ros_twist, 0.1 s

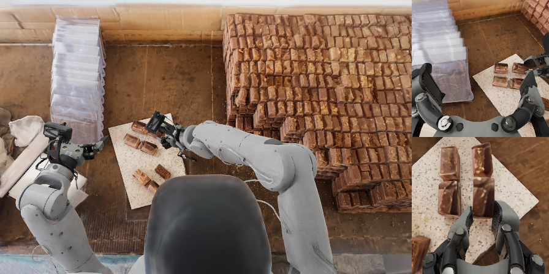R 519 144 52, 34 69 -64, 90 -45 0, 29. L 460 341 227, 93 -26 -26, -27 -96 0, 121. Camera 66 -7 1112, 39 -1 -92, -1 -100 1

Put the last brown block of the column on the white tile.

right_twist: {linear: {x: 0.000, y: 0.006, z: -0.036}, angular: {x: -0.05, y: -0.02, z: 0.03}}
right_gripper: {position: 0.018}
left_twist: {linear: {x: 0.000, y: 0.000, z: 0.000}, angular: {x: 0.00, y: 0.00, z: 0.00}}
left_gripper: {position: 0.121}
